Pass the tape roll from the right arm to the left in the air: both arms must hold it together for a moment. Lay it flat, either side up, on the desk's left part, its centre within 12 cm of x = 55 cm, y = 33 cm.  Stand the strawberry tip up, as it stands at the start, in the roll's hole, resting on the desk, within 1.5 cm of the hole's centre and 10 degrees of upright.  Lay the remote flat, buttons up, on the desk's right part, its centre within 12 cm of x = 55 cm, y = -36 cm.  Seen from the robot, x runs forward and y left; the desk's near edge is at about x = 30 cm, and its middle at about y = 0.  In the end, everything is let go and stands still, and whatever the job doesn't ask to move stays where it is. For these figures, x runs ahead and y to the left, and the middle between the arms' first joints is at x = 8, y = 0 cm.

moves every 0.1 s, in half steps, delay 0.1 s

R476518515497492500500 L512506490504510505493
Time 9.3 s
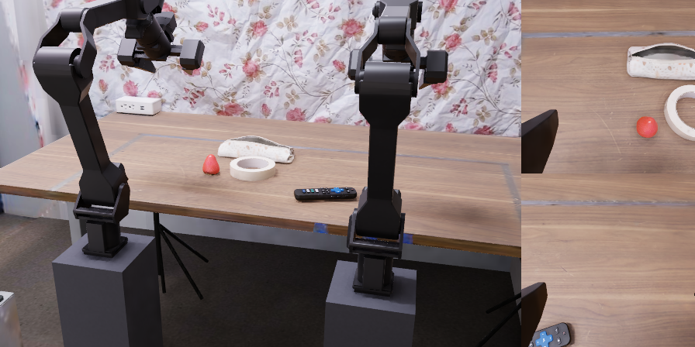C521 R574562551514565575599498483087 L449560584514565575598502480087

R451536532497486500500 L523512481509522508493
R425554548494478499491 L533518474513532513491
R416562555493476501491 L537518470514536514493
R409564559493474501493 L542520466515538516487
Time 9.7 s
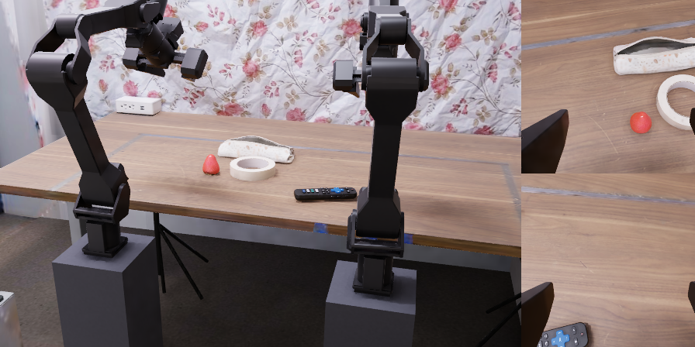C521 R563570558506567574600497494077 L454563580522562576593509465071

R409564559493474501500 L543522465517538515493
R411566559494474499494 L542522466517538515487
R410566557493474501495 L542522469515538516500
R410568557493474501494 L536518471514534514489
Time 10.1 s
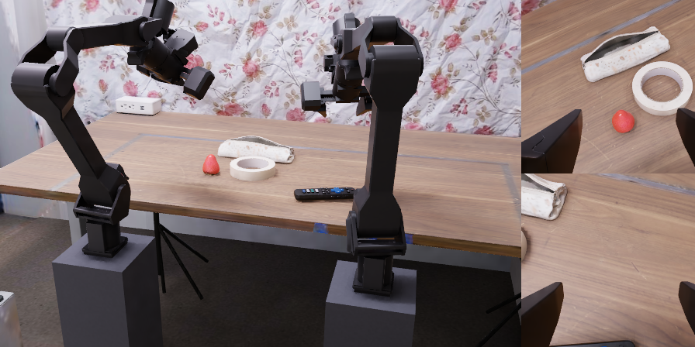C521 R547582568495570571599498510068 L462567573535557574581521446057

R409566559494474499500 L531516475513528513500
R409564559494474499493 L519506485508516507500
R409564559493472501500 L506500495501506502500
R411566559493472501493
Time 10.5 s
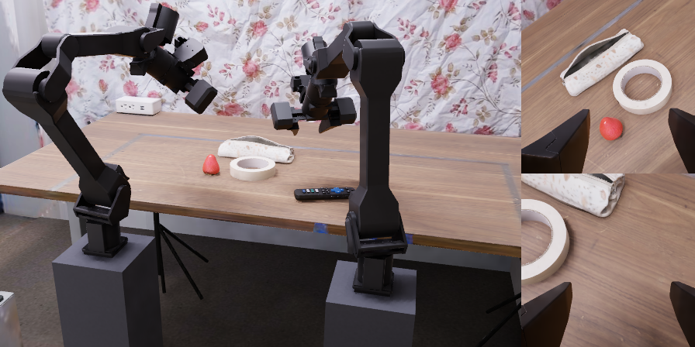C521 R526598582481574564595499530056 L469571568545555571567532433047

R414568559493472501500
R435564553494476499495
R454560548494480499500
R481534528497490500500
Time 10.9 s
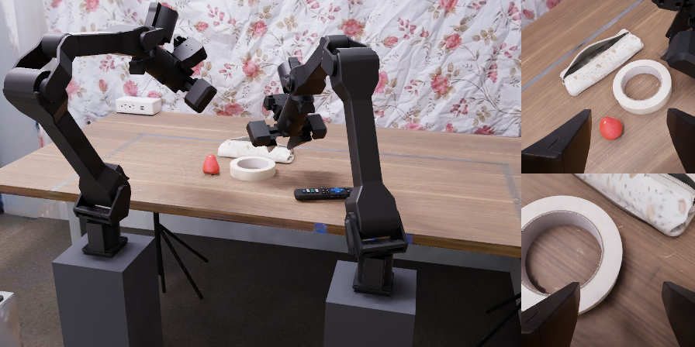C521 R512611592470577556589502545048 L469570568545555571567532433046

R494512512
R498498501
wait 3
R486516521
R474532541
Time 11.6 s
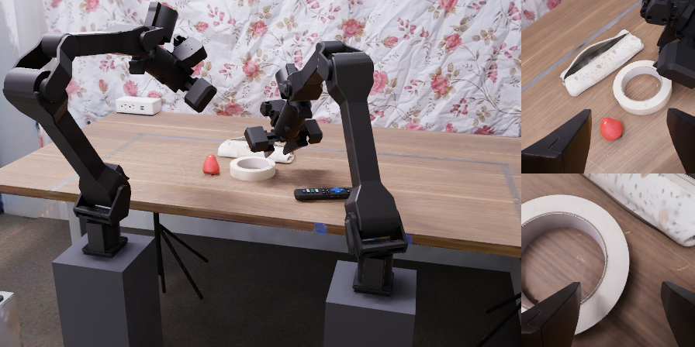C521 R509615597468578554587502549047 L469570568545555571567532433046

R476542543
R482540535
R491524520500500500461
R496510508501500502461
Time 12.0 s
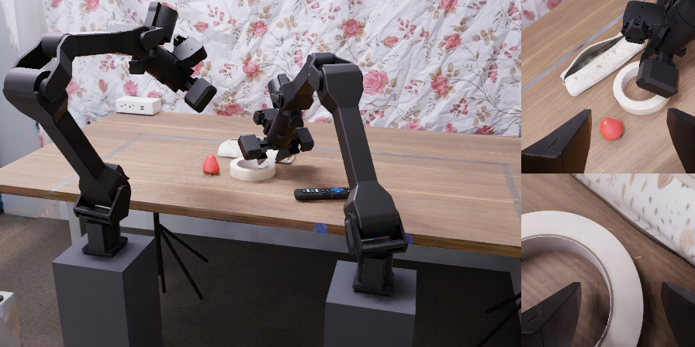C521 R505623603468578554587502550047 L469570568545555571567532433046

R498502501501500502476
R501502502500500500491
R502502499499500498491
R502502499500500500491
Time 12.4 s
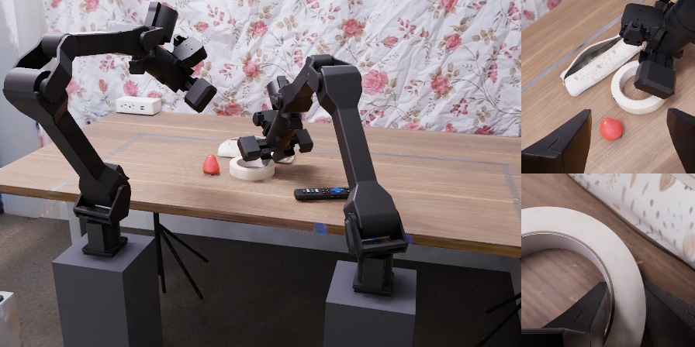C521 R505624604467577554587502550017 L469570568545555571567532433046

hold
hold
hold
hold
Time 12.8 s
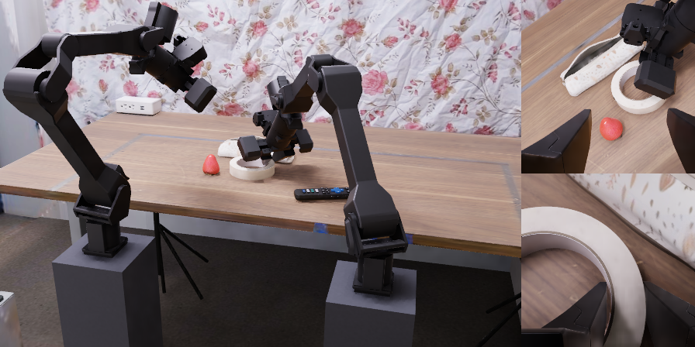C521 R505624604467577555587502550017 L469570568545555571567532433046

R501468494503498497490 L516510487507512505500
R504440486505494496490 L530518473512524511500
R508424462518480488490 L544526462515538516500
R515426442532466479490 L550528460518546519500
R513432427537460475490 L550530460518548519500
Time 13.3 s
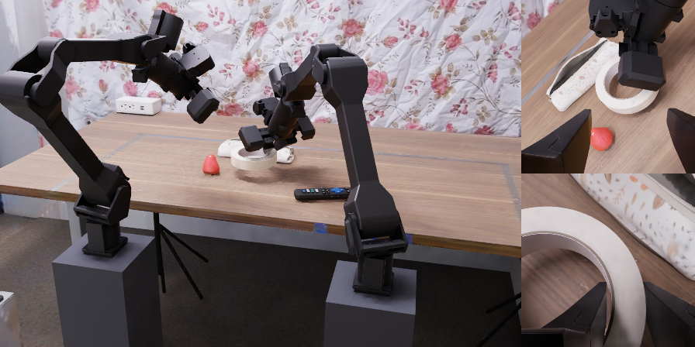C521 R506613599466575557582493557017 L475574562554553566551541425046

R515434426537460475490 L547528459518548519500
R513434430538460477490 L544526462521546519500
R513438433538460474490 L544528462521548519500
R513434430538460474490 L547530459519548520500
